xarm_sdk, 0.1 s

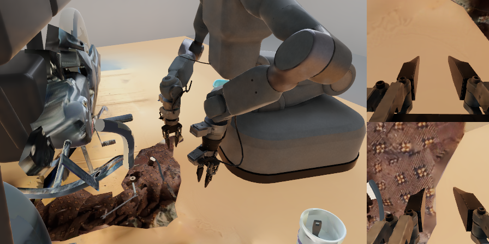R 238 -37 51, -1 0 -100, -97 -25 0, 36. L 190 303 116, 16 6 -98, 42 -91 1, 35. Camera 424 1037 800, -19 -85 -49, -98 22 0
right.set_servo_cartesian([237.9, -37.4, 51.1, 179.8, 0.3, -75.6])
right.set_gripper_position(299)
left.set_servo_cartesian([190.1, 303.1, 116.3, 179.2, -10.0, 24.7])
left.set_gripper_position(294)

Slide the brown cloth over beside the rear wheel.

right.set_servo_cartesian([231.4, -16.5, 43.1, 179.7, -0.2, -79.6])
right.set_gripper_position(298)
left.set_servo_cartesian([187.8, 333.5, 120.4, 179.5, -10.6, 23.0])
left.set_gripper_position(298)
